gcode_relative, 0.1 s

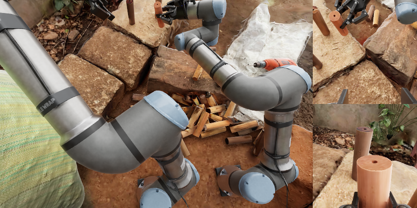R 883 80 265, 46 76 -47, 89 -44 15, 37. L 699 309 457, 17 -52 -84, -95 -30 0, 67. Camera 190 234 924, 29 -11 -95, -12 -99 7

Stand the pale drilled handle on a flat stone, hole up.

T1 G91 G1 X1.7 Y7.9 Z-5.1 A1.9 B0.7 C-0.3 S0.0
T2 G91 G1 X0.0 Y0.0 Z0.0 A0.0 B0.0 C0.0 S67.2
